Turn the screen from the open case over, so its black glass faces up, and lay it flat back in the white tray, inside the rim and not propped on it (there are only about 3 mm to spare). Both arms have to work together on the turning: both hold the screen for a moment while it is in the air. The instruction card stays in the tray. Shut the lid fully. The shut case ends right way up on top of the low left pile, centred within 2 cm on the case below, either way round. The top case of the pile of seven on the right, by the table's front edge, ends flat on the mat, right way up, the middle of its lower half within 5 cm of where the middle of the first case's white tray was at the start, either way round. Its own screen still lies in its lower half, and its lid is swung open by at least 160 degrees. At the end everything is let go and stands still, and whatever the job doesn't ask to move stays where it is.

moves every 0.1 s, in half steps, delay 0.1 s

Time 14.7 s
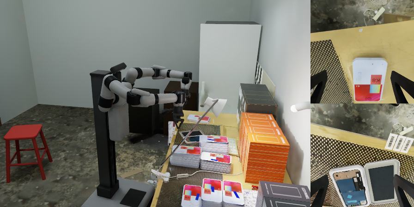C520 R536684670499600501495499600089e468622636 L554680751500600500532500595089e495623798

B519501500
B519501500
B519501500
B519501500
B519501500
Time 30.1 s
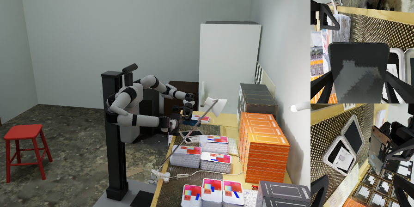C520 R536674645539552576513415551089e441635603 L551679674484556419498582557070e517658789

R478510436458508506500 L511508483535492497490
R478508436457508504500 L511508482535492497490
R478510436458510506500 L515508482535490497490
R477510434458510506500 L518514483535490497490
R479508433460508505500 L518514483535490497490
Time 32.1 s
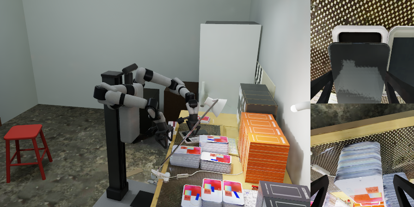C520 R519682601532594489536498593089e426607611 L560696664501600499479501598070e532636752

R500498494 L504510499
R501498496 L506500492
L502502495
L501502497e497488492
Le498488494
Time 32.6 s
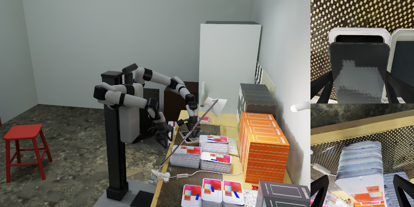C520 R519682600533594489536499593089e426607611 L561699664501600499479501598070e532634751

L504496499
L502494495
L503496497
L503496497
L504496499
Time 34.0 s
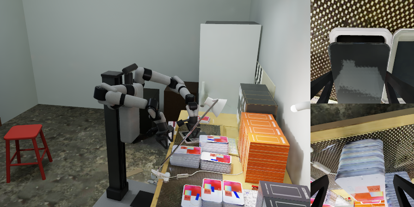C520 R520683600534593487536500593089e426608611 L561699664501600499479501598070e532632750

R511522496 L499524504e497490491
R509520497 L498522505
R508520497 L498516501
R508512493 L499514503
R512508492 L498512505
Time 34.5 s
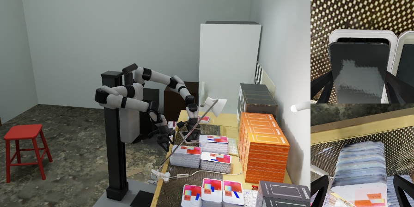C520 R522687599533593486537500593089e428612609 L561702663501600498478502598070e531631749

R513506489 L498510505
R508506493 L498510505e498490494
R502508499 L497506503e498490494
R498504501
R497504499 L501494496
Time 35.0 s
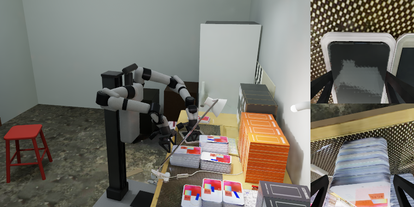C520 R524687598534593486537500593089e429614608 L560704664501600500478500598070e531631748

R498504501
R498504501
hold
hold
hold
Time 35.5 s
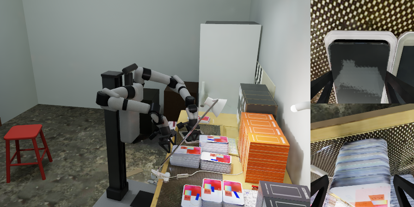C520 R524688598533593487537500593089e430615607 L561703664501600499479501598070e531630748

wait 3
R506502498 L501500502
R511504494 L499500504
R513506495501500502500 L499500504
R508504499 L499502504
R504502501
hold
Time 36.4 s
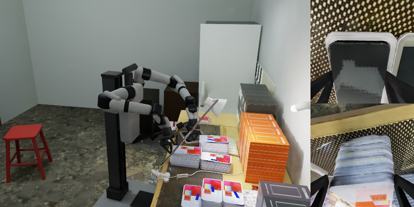C520 R526688596533593486537501593089e431618606 L560703664501600499479501598070e531630748

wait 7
L501500502502498499490
L502500506
L503498503
hold
hold
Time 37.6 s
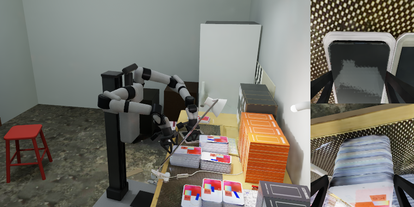C520 R526688596533594486537501593089e431618606 L560704664501600500478501598070e531630748

hold
L503498501500498500521
L503498501500498500521
L503500501500498500516
hold
hold
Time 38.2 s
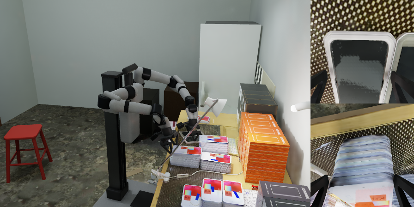C520 R526688596533594486537501593089e431618606 L560703664501600500478501598089e531630748

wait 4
L500506500
L500512500
L499514498
L497516499
L500512500
L502506499
L502504499
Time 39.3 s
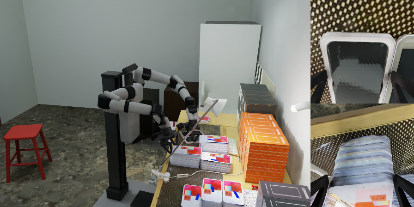C520 R526688596533594486537501593089e431618606 L560705665500600500477500597089e531631749

L502504499
L502504499
L500504500
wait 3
R500500500500500500487 L497500499500502500485
R500500500500500500487 L499500498500500500485
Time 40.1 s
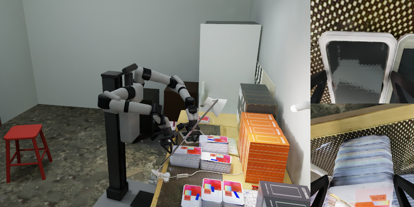C520 R526688596533594486537501593087e431618606 L561706665501600500477500597087e531631749

R499500498500500500491 L500500500500500500490
R499500498500500500491 L500500500500500500491
R500500500500500500491 L500500500500500500491
R496484499 L500484500
R492466501 L501466502
R471432508 L507440525500502500490
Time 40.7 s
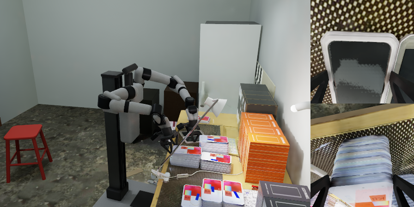C520 R525688597532594487537500593085e431617607 L560705665501600500477500597084e531630749

R456404509 L512416542497504499490
R472414522 L522436564499506496490
R492444537497502497490 L522470575499508498490
R501468551 L516488577500510500490
R502480531 L512490553e485478535
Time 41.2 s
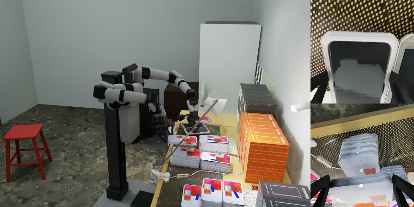C520 R519674603531594488537500593084e425606612 L563694677502600500484500599084e529623759

R514480533497506497490 L509494552500506500490
R520488552497508497490 L510490560498510501490
R526490576 L517488574497510499490
R520490552 L515488556
R520490546499504496490 L511490549499506498490
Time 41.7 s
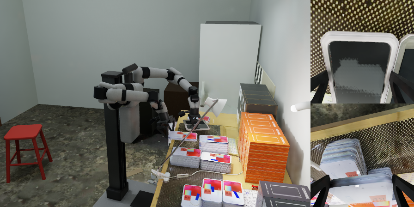C520 R521673616530594487540500592084e426607611 L566695692500600500490500599084e525620769

R524490557499506496490 L510490558499510498490
R525492578 L513492574499510498490
R518492553 L515492556
R520492550499504496490 L512494553500506500490
R523492560497506497490 L512494559500510500490
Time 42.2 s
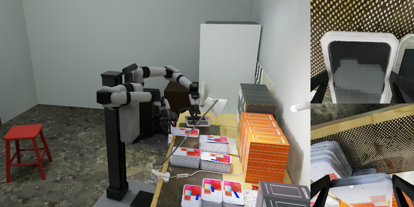C520 R526673628530594485542501591084e430613608 L568694706501600500497500600084e521618777

R522494581501502497490 L518494576499510498490
R517492555e527508499 L520492559
R518492551e531502504 L516492554499504498490
R530480555495504493490 L516490560499508498490
R537476570496504493490 L517492574499508498490
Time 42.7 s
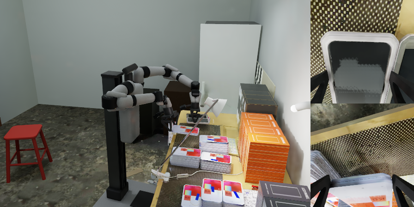C520 R529675643529595485545500589084e438619606 L570695720501600500506500600084e518617782

R518492553 L518492557
R518494553499500496490e539496510 L515492554497504499490
R523492555496506495490e547488513 L515490561497510499490
R531484572498504494490 L518492576500510500490
R527478548497502492490 L515494556
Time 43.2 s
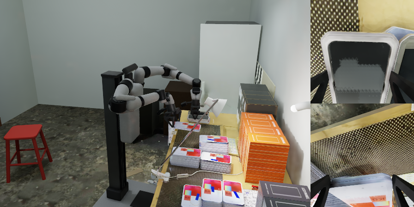C520 R533676658528595484548500588084e450623607 L573694735501600500514500599084e515617786

R522500539 L513496550499504498490
R522518539e543490519 L512496559497508499490
R524522551499502498490e549484525 L515496573499508498490
R531526536500502494490 L512508553
R538538523499502492490 L506518523
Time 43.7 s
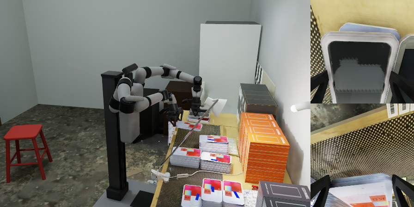C520 R537680669528595483549501587084e461625610 L576695749501600500520500598084e514619789

R526558514 L503522508
R522566514e527502516 L503514503
R527562510e525496517 L506506498
R530556500 L507502496
R529520505499500492490 L503502497
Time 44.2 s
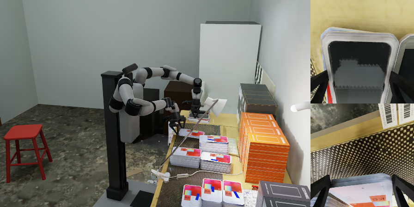C520 R542696672528594482550502587084e469630613 L576700752501600500520500598084e514621790

R513530506 L504500499499500498514
R508548504 L501500497500500500507
R507536502 L502500499500500500506
R506510500e503494503
R507494502e501484504 L502484499
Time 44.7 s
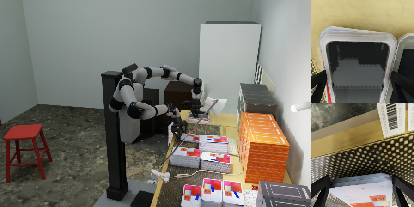C520 R544706672528594482550502587084e471634614 L577700752501600500520500598089e514621790

R511486501 L500470500
R508490499 L505472515487492500500
R506494500 L512476530474484498500
R506494500 L512486547468478500500
R504496501 L506496555472476503500
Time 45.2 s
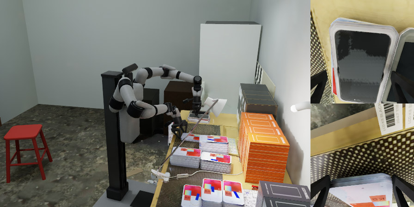C520 R545705672530594482550501587084e471633615 L578695753502599487515513598089e512620792

L508494548471478502500
L510490547471480502500
L510490547471478502500
L510492547471478502500
L509492545469478502500
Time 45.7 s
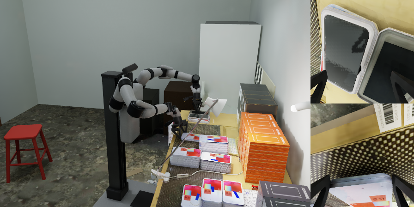C520 R545704672530594482550500587084e471632615 L581694763505592460497540592089e508622798

L509490545469478502500
Re501488502 L509492545471480502500
Re501488502 L509490544471480502500
L509490544469480502500
L509490544469480502500
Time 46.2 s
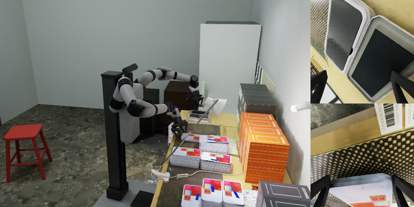C520 R545705672530594482550501587084e472631615 L584691772513577438481564575089e508626800

L505496528484486501500
L503498520485490501500
L507490521481488500500e499526509
L507492525479486501500e499530511
L496506518491492503500
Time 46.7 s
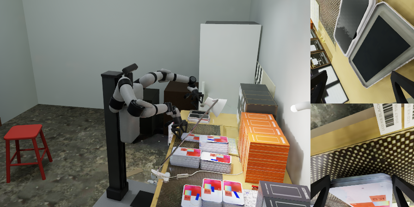C520 R545705672530594482550501587084e472631615 L587689779522564427473576559089e508631801

L497504516492494503500
L505490513489494499500
L508486516487492500500
L502494512488494502500
L503496509485494501500e498532507
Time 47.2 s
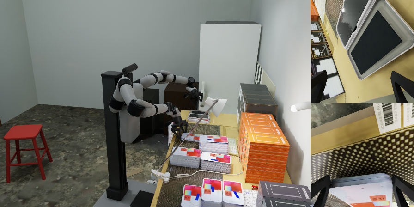C520 R545704672530594482550500587084e472631615 L587689784526559423468580550089e508635802

L505494507489494499500e496528508
L496506506494496502500
L493512505
L500496500
L504490499
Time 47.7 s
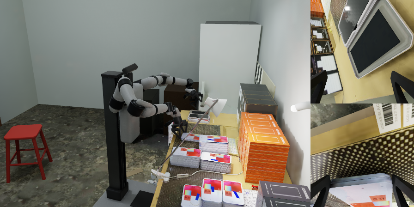C520 R545704672530594482550500587084e472631615 L587690785528554421465583544089e508640803

L502490499
L502490499
L502492499
L502494499
L502496499
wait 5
R499506503502502499490 L499516498
R498512505502506499490 L499532496500498500500
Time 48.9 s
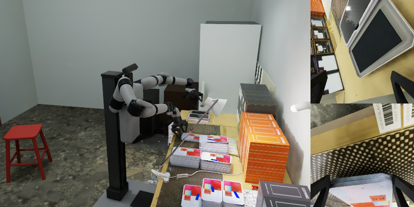C520 R545704672530594482550500586084e472631615 L587689785529554421466583544089e508639803

R497512503 L495542491
R497510503 L488546489
R497506499498498501514 L490528489
R497508499498498501507 L493514486e485498512
R497506497498500501506 L492508484e484494514
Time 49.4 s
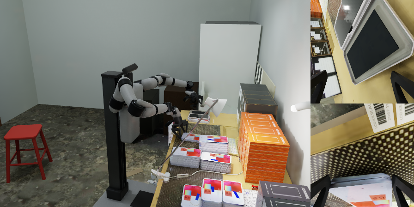C520 R546705673531594482552499585086e472632616 L587694781529553420467584544089e506640804

R495508498 L489514487
R488502502 L490506497
R481496507 L494490500
R487462498506496498495 L497474503
R494436483509496497495 L496466499
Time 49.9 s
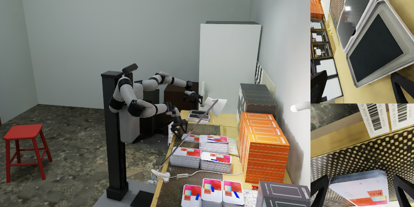C520 R544704675531594484551498586088e471631615 L586693779529553421466584543089e504637806

R513440453520494491479 L496452493
R522460442530488488483 L495446487
R515482432533488491475 L494442477
R515486427531492492485 L493444468
R511486435531490492475 L488454453513508500500
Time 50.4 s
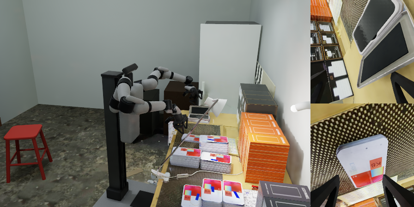C520 R548692665540591508541474588054e459624610 L585680774529553420466584543089e501626806

R511486441531490492484 L486464448522514501500
R507494458521494495492 L490476459517512500500
R505494460520494495485 L491488456516510499500
R508488461525488493484 L489494444520512497500
R512490456521494493491 L486492446515512499500
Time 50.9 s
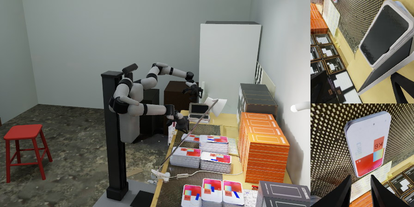C520 R552687655545583533530451582021e452625608 L582673762521564426471576559089e499618805

R508496451519494494485 L489500451516512499500
R505490460525488493484 L487514445521514499500
R510492456519492493495 L487512445515514499500
R502502482508496499500 L490524446515512499500
R494506506 L487538445519514500500
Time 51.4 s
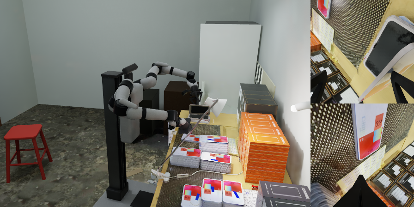C520 R556684643549573548523436574000e453628607 L578675749514575436480566573089e499617805

R496502506 L487530451515514499500
R494502502 L482524455513508500500
R494504502 L473522448515504501500
R494502502 L463520437515506501500
R496502501 L465524440513506502500
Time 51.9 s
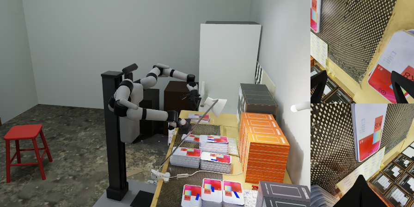C520 R555684643548573549522436573000e453628607 L574680736509584446488555583089e501621805

L464524438513506502500
L464522438514506504500
L461522437514506504500
L463522435513506502500
L461522435513506502500e525566493
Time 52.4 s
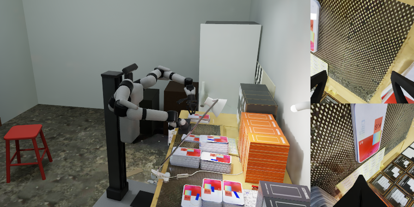C520 R555685643548573550522436573000e453628607 L565685721506590457491543590089e504627804

L463522437515506501500e530576488
L459528436514506504500
L456530435513506506500
L464516432513506502500
L464516432513506500500
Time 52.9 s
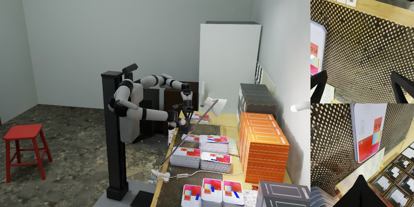C520 R555684644548573550522435573000e453628607 L556691706503595470495530595089e511642799

L461516431513508500500e538530451
L462516433513508502500e539514446
L471510436515506499500
L476512436515504499500
L464520434515506501500e536506433
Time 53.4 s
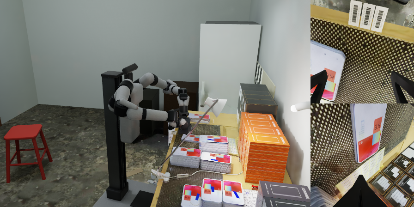C520 R555684644548573550522435573000e453628607 L547694690502598482501518598089e520650787

L464520434515506501500e535490431
L471510436514506497500
L486502460508502497500
L480512467507504502500e517478458
L483516470511502502500e518466456
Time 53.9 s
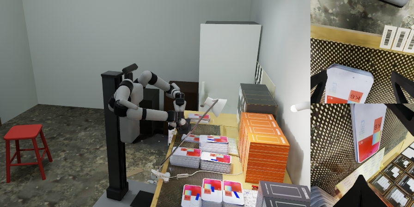C520 R555684644548573550522435573000e453628607 L539698677501600492505508600089e527652772

L484510461509502501500
L485504463506504500500
L486512479507502502500e510470467
L499514492e505458479
L515502495
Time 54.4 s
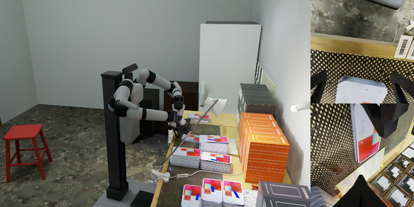C520 R555684644548573550522435573000e453628607 L536701670500600499507501600089e530646763

L518504496
L509508495e501470485
L511508494e503460484
L516504499504502499500
L509504497
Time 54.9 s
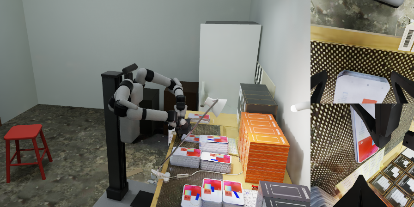C520 R555684644548573550522435573000e453628607 L541701670501600499506501600089e531638761

L497508499
L496506499e500486494
L496506501e499486496
hold
L498504501
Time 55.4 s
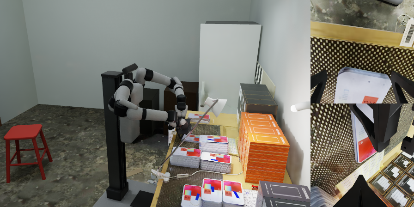C520 R555684644548573550522435573000e453628607 L541702669501600499507500600089e531636760

L498504501
L498504501
hold
hold
hold
hold
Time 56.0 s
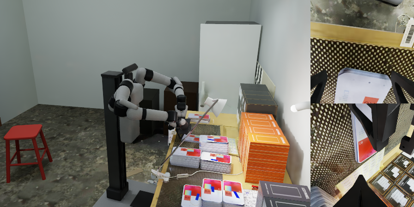C520 R555684644548573550522435573000e453628607 L541702669501600500507500600089e531636759

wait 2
L504512501
L507520502498498501500
L508522504
L504516505e499486496
L510508505e499478496
L516494503
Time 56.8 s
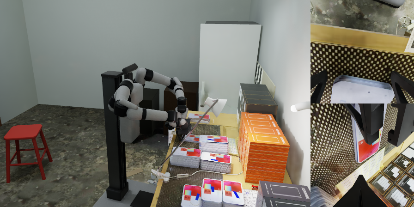C520 R555684644548573550522435573000e453628607 L542706670499600499506501600089e531637759

L515494501
L513496502
L518494502
L517494500e499484496
L511494501e499484496
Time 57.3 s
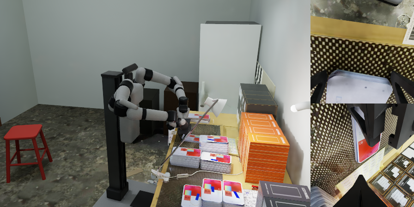C520 R555684644548573550522435573000e453628607 L544706671500600499507501600089e531635759

L506494500
L499496498
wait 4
L499498498499500498489
L500498500499500498489
L502500499500500500490
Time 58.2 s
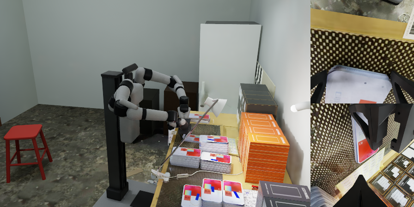C520 R555684644548573550522435573000e453628607 L546706671500600499506501600088e530633758

L500500500500500500491
L502500499500500500492
hold
R502504506503496501500 L500496500492500503490
R506508513508492504500 L500492500485500505490
R511508519510492505500 L501486504473500507490
R510508522511492507500 L505482507466498512490
